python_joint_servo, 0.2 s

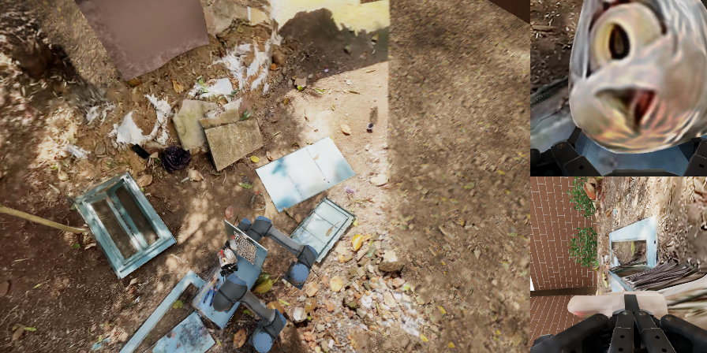R joints -90 -172 -83 26 167 40, 633 -124 169, 15 97 -17, -2 -17 -99, 0. L joints -97 -147 -125 31 75 25, 518 -19 130, 42 -31 -85, -60 -80 0, 87. Camera 129 15 2518, 22 -35 -91, -85 -53 0
right.servo_j([-1.576, -3.009, -1.451, 0.454, 2.915, 0.698])
right.gripper.move(0.000)
left.servo_j([-1.700, -2.569, -2.187, 0.535, 1.313, 0.431])
left.gripper.move(0.087)

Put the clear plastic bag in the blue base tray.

right.servo_j([-1.576, -3.016, -1.452, 0.458, 2.916, 0.699])
left.servo_j([-1.700, -2.575, -2.188, 0.542, 1.312, 0.430])
left.gripper.move(0.088)
